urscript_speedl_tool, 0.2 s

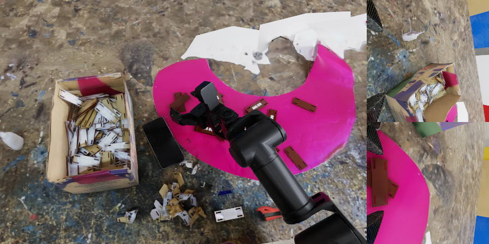R -13 747 447, -58 50 64, 74 0 67, 88. L -477 516 46, 18 59 79, 98 -2 -22, 95. Camera 757, 0 90 44, 100 0 0

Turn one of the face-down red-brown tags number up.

speedl(in_tool([-0.007, 0.000, 0.007, 0.00, 0.00, 0.00]), a=5) # right
rq_move(19) # right
speedl(in_tool([0.000, 0.000, 0.000, 0.00, 0.00, 0.00]), a=5) # left
rq_move(0) # left
